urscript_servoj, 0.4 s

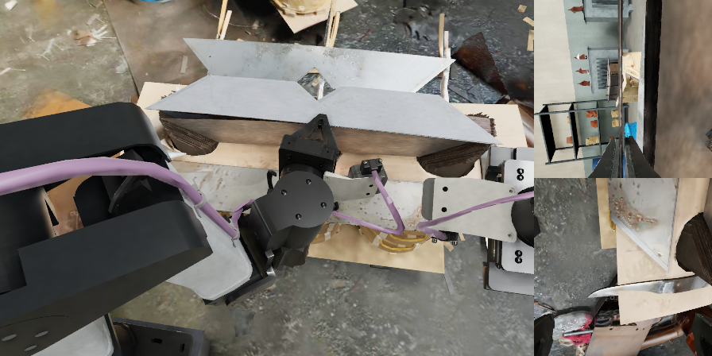R joints 7 62 44 -59 2 -82, 200 -209 113, 24 0 -97, 97 0 24, 89. L joints -54 109 24 73 -44 81, 317 -4 100, 98 -15 -15, -15 2 -99, 3. Camera 48 -4 542, 38 13 -92, 14 -99 -8
servoj([0.1298, 1.0737, 0.7735, -1.0368, 0.0341, -1.4371]) # right
rq_move(1) # right
servoj([-0.9406, 1.9065, 0.4150, 1.2741, -0.7725, 1.4094]) # left
rq_move(248) # left

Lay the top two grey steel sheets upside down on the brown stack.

servoj([0.1292, 1.0802, 0.7722, -1.0702, 0.0282, -1.4421]) # right
rq_move(0) # right
servoj([-0.9380, 2.0282, 0.4167, 1.4537, -0.8074, 1.4214]) # left
rq_move(255) # left
